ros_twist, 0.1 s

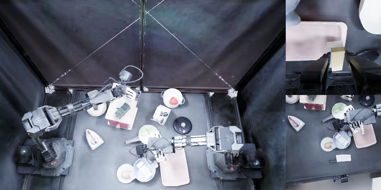R 47 -126 81, 14 -31 -94, 98 21 8, 25. L 342 39 184, 54 -53 -66, 52 82 -24, 66. Camera -220 1 1242, 45 -1 -89, 2 -100 2

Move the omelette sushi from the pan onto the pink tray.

right_twist: {linear: {x: -0.021, y: -0.038, z: -0.041}, angular: {x: 0.00, y: 0.00, z: 0.00}}
right_gripper: {position: 0.000}
left_twist: {linear: {x: 0.000, y: 0.000, z: 0.000}, angular: {x: 0.00, y: 0.00, z: 0.00}}
left_gripper: {position: 0.067}
